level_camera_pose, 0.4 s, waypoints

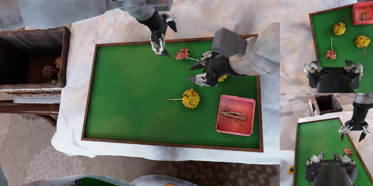R -48 667 266, -61 77 20, 31 1 95, 32. L -106 746 412, 23 97 -6, -28 0 -96, 94. Camera 914, -27 91 31, 96 28 0
R488667316439577520531501595032 L474687353523597494472500404094

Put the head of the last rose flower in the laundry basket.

R488667316439577520531501595033 L475687352523597493472500404094
